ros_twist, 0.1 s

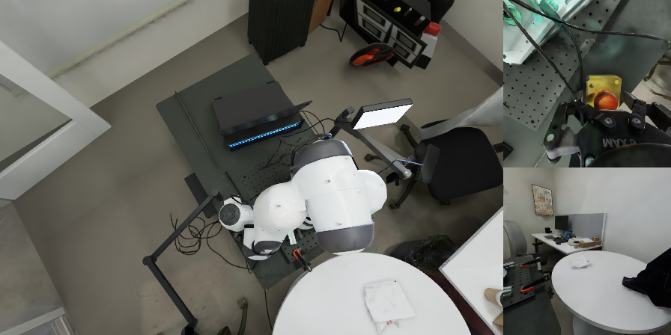R 245 -93 148, -9 12 -99, 82 57 0, 84. Camera 242 -50 1279, -13 -21 -97, -86 52 0

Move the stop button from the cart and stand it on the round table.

twist: {linear: {x: 0.005, y: -0.011, z: -0.008}, angular: {x: -0.04, y: -0.01, z: 0.02}}
gripper: {position: 0.084}
